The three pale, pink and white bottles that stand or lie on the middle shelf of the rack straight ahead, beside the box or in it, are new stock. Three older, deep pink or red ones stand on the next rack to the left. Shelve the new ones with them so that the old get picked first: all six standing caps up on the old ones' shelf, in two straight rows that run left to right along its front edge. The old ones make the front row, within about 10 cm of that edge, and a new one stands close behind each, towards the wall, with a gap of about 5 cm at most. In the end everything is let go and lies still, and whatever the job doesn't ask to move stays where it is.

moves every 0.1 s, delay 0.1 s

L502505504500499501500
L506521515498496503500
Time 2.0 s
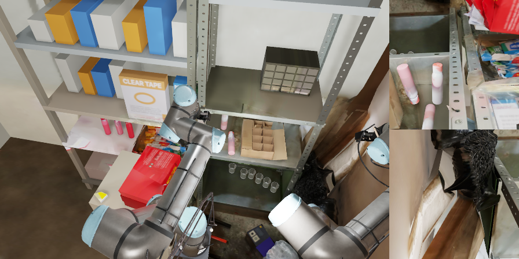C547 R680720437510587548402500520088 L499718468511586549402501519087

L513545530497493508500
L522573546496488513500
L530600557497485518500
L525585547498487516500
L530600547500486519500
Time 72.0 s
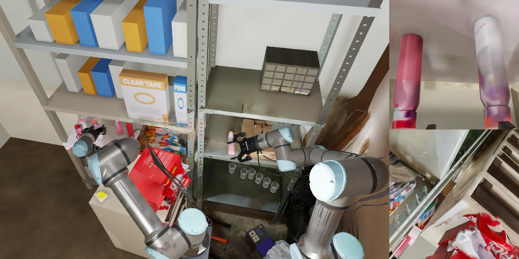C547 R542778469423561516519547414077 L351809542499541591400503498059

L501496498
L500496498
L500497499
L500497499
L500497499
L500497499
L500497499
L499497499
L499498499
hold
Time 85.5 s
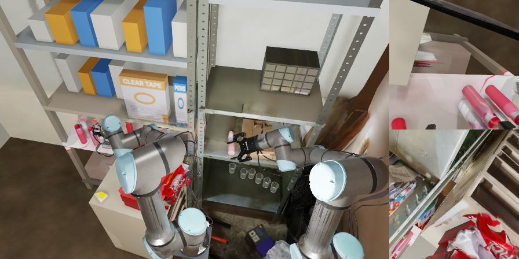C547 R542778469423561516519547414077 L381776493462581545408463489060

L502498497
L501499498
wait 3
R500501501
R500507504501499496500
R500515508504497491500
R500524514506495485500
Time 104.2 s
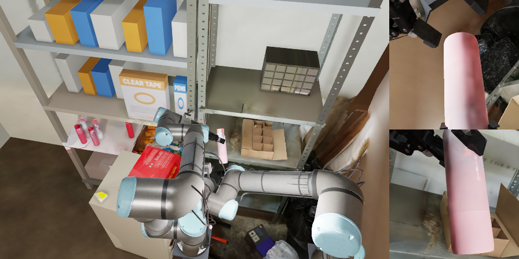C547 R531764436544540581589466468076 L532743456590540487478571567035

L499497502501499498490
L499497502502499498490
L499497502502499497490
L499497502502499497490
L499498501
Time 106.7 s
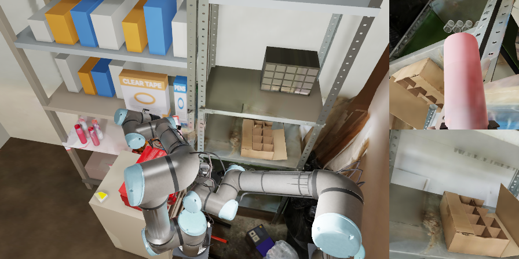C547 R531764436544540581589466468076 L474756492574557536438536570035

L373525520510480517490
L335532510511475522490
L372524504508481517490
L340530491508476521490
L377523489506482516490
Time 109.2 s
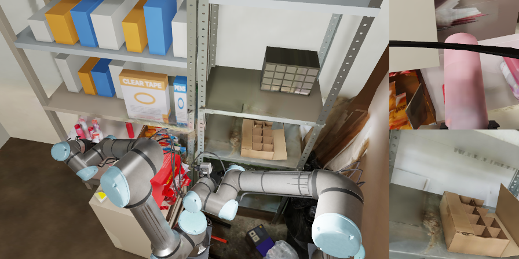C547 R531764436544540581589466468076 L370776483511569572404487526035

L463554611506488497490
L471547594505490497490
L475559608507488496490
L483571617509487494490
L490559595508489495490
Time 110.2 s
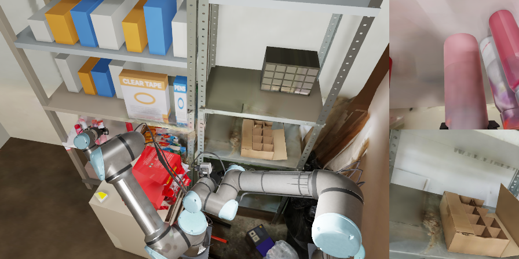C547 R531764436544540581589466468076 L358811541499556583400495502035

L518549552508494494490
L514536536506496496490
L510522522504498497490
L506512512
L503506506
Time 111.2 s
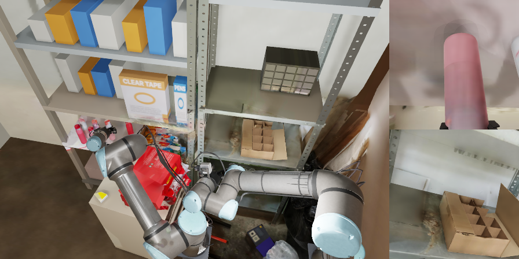C547 R531764436544540581589466468076 L362823554497550587400500497035

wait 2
L500504499
L500508499
L500509499
L500510499
L499507500499500500524
L499504500500500500524
L499502500500500500524
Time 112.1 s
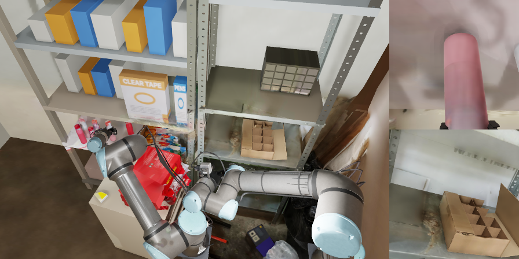C547 R531764436544540581589466468076 L362825554497550587400500497035

L499502500500500500524
L499497494500500500523
L499493489500500500507
L499484475
L499474464
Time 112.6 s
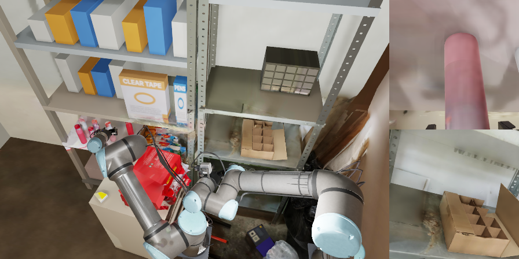C547 R531764436544540581589466468076 L362826553498550587400501497059

L508467458499505499500
L518463456499511498500
L527460456498516497500
L533459456498520497500
L527468467498516497500
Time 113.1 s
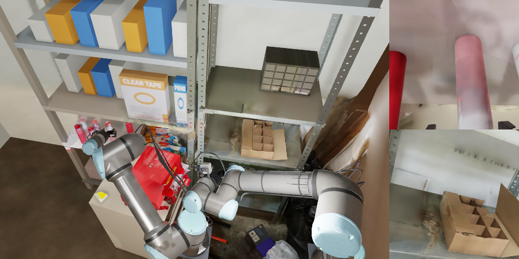C547 R531764436544540581589466468076 L367816541507551586400502506059

L519477477499511498500
L511486486499507499500
L505492493500503500500
L502495496
L500497498
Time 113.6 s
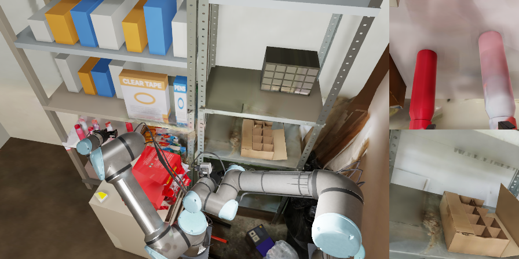C547 R531764436544540581589466468076 L372810536516552584401504516059

L499498498
L499498499
L499498499
L499498499
L499498499
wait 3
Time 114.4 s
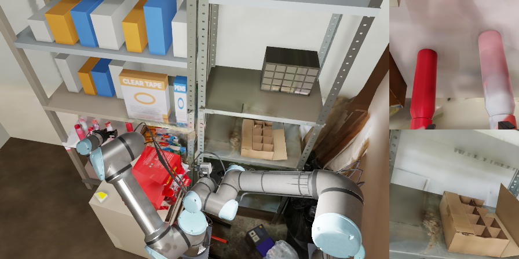C547 R531764436544540581589466468076 L372810535515551584401503516059

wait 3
L519505519500507501500
L555513551502519502500
L574517567503525503500
L566517559503522502500
L549512542502516502500
L529508524501509501500
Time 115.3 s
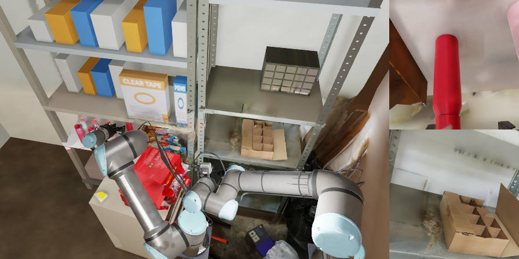C547 R531764436544540581589466468076 L385812548528550582405501532059

L515505512501505501500
L507503506
L504503503
L502502502
L501502501
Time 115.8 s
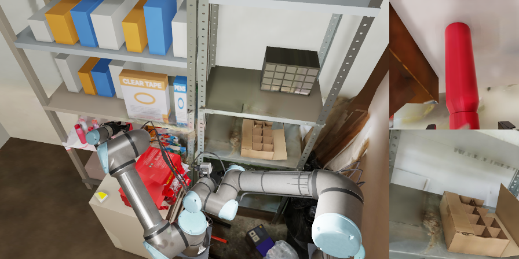C547 R531764436544540581589466468076 L390813552532550580407500537059

L501502501
L501502501
L501502501
L501502501
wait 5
L502502504
L504505509
L506508514
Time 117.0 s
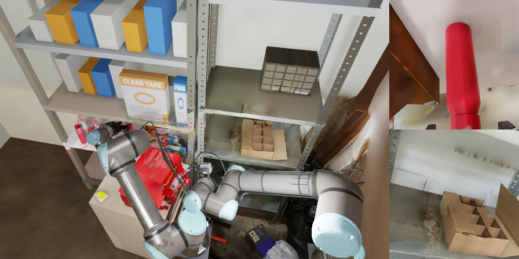C547 R531764436544540581589466468076 L390814553532550580407500538059

L507510517
L508512518
L508512519
L507510515
L506509514
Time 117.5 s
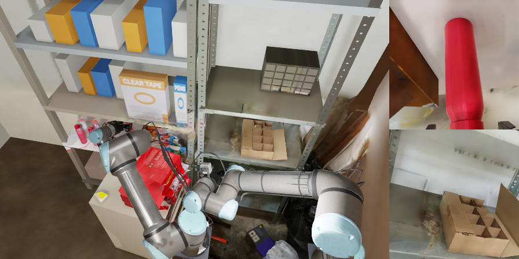C547 R531764436544540581589466468076 L392817558532550580407500538059

L505508512
L504506509500500500460
L503504506500500500460
L502502503500500500460
L501501502
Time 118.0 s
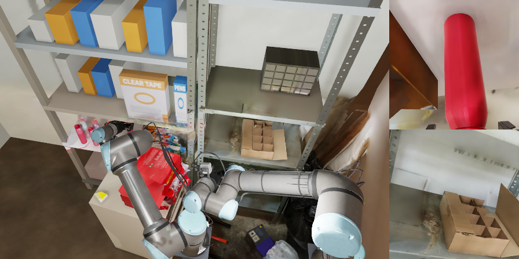C547 R531764436544540581589466468076 L394819561532550580407500538051

L500500501499500500467
L499500500499500500482
L499500500499500500484
L499500499500500500484
L500500499500500500484
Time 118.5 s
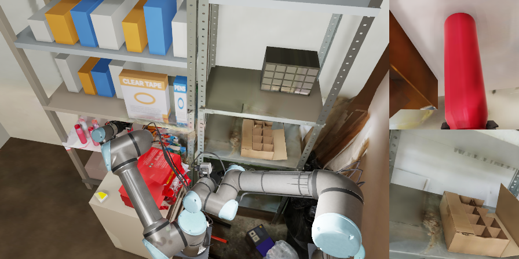C547 R531764436544540581589466468076 L394819562533550580407500538033

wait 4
L492487481
L484474464
L473460449502499499490
L464448440505498499490
L470456452505498499490
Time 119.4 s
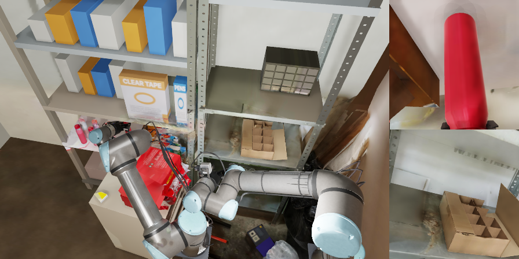C547 R531764436544540581589466468076 L391815555533550580407500538033

L467454450506498498490
L465451448507498498490
L472460459506498499490
L480470470505499499490
L488481482503499500490
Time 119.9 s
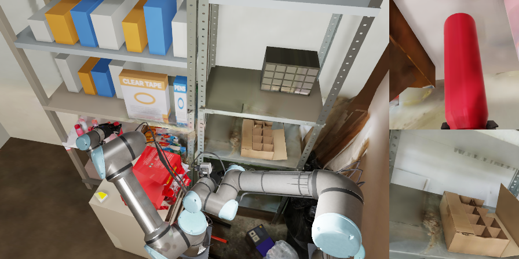C547 R531764436544540581589466468076 L382802540532544584407500536033

L494489491
L496493496
L498495498
L498496499
L499496499
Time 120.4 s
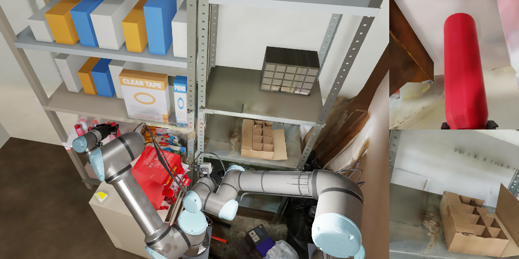C547 R531764436544540581589466468076 L380799536531543585406499535033

L499497500
L499497500
L499497500
L499497500
L499497500
L499497500
L499497500
L499498500
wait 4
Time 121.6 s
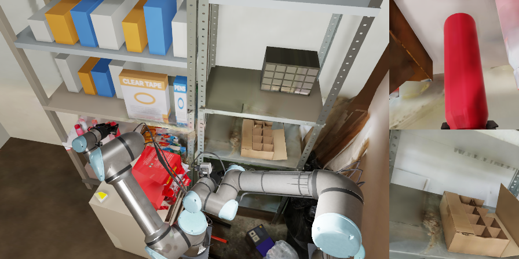C547 R531764436544540581589466468076 L380798536531543585406498535033

hold
L480519506497495500490
L442552515493485501490
L422571518490479501490
L431564515491481501490
L450547510494486501490
L472528505496492500490
L486515502498496500490
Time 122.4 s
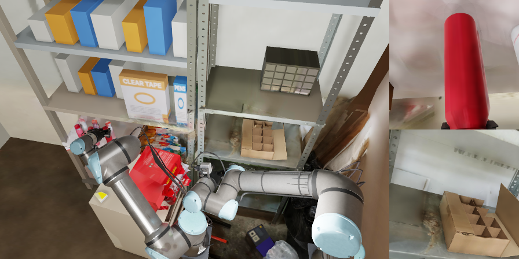C547 R531764436544540581589466468076 L362814540516549585402500519033

L494509501
L497506500
L499504500
L499503500
L500503500
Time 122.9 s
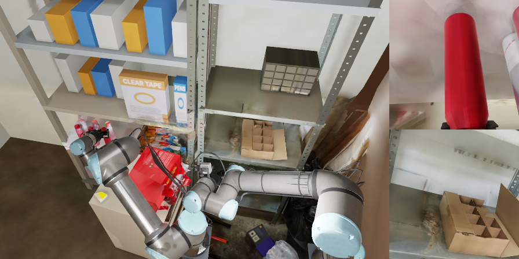C547 R531764436544540581589466468076 L360815540515550585402500517033

L500503499
L500503499
L500503499
L500503499
L500503499
L500503500
L500503500
L500502500
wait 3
L500505500
L500510500
L500511500
L500510500
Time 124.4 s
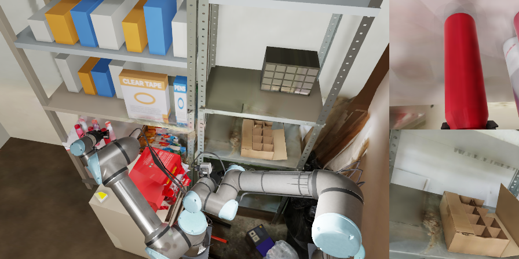C547 R531764436544540581589466468076 L360817540515550585402500517033

L500507500500500500526
L500504500500500500526
L500502501500500500526
L500500501501500500526
L499496495501500500524
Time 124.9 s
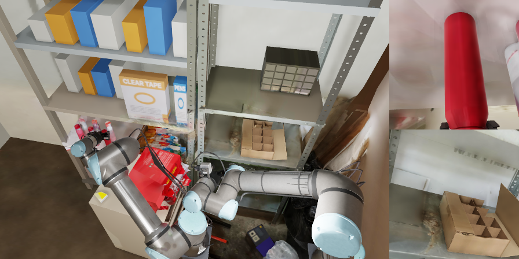C547 R531764436544540581589466468076 L360819540515550585402501517051

L497492489501500500509
L495483476
L493474465
L488462451499499501500
L484453440497497501500
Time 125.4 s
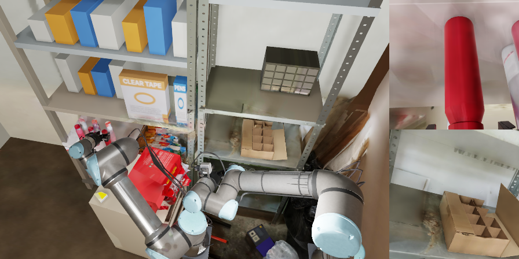C547 R531764436544540581589466468076 L359816535515550585401501517059

L480446432496496501527
L484456446497496501527
L483455443496496501527
L482453441496495501527
L480449434496495501518
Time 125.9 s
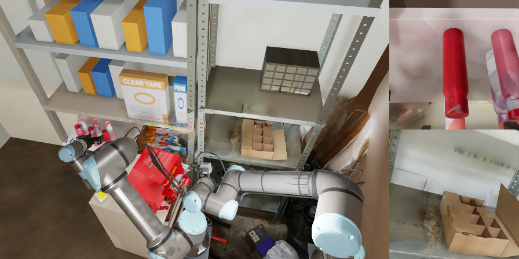C547 R531764436544540581589466468076 L354803518512553584401501514076

L484458447497496501500
L489470462498497501500
L494482478
L497490489
L499494495
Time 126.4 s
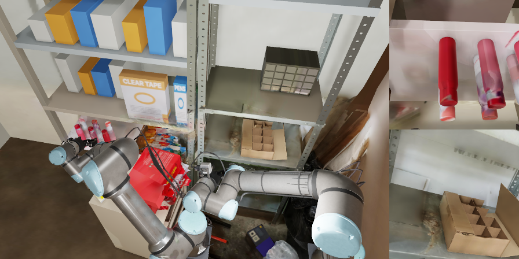C547 R531764436544540581589466468076 L351793504508556583400500510086

L500496498
L500497499
hold
hold
hold
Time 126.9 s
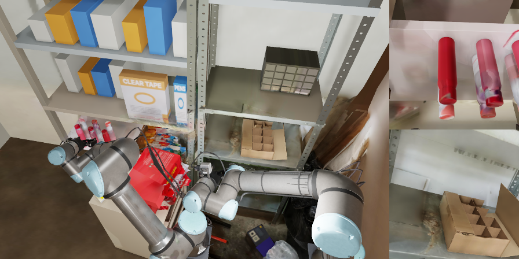C547 R531764436544540581589466468076 L350791503508556583400500509086

hold
hold
hold
hold
hold
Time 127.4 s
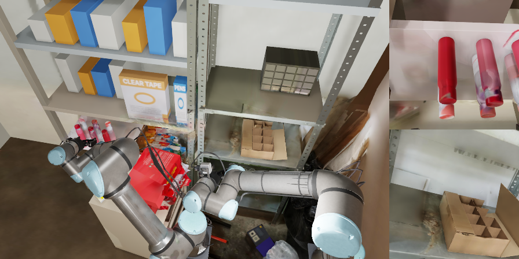C547 R531764436544540581589466468076 L350791503508556583400500509086

hold
hold
hold
hold
hold
